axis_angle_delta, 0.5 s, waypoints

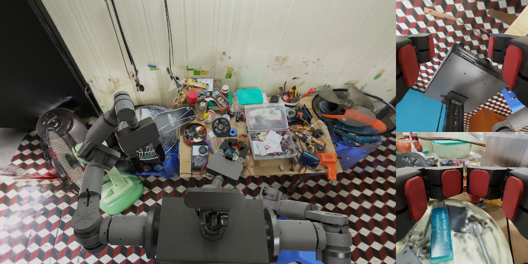R 582 -176 71, 88 -40 -24, -42 -91 -1, 2. L 377 304 173, -16 -10 -98, 51 -86 0, 106. Camera -133 34 1333, 52 2 -85, 3 -100 -1

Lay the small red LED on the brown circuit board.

right position: -0.2 -0.5 0.0; rotation: -0.58 0.43 -0.70 1.1; gripper: 0.0
left position: 0.0 0.0 0.0; rotation: 0.62 0.67 0.41 0.1
